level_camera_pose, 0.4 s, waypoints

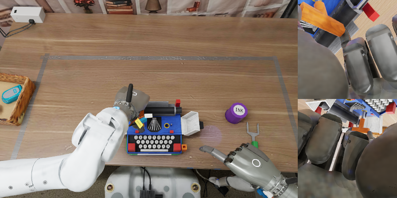R 174 635 100, -47 84 27, 30 44 -85, 77, tips -75 -120 231, -71 -213 232, -30 -138 134, -6 -138 134, 8 -149 123. L -36 647 242, -14 99 -9, 1 9 100, 57, tips -72 132 223, -73 204 224, -35 150 122, -17 156 123, 5 158 114. Camera 778, -1 90 44, 100 1 0
R544659275453584527530544415077t500500500i500500500m500500500r500500500l500500500 L491662311486599491501509600057t500500500i500500500m500500500r500500500l500500500

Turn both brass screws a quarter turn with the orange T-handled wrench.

R544659275453584527530544415080 L490663311488599490508511599043
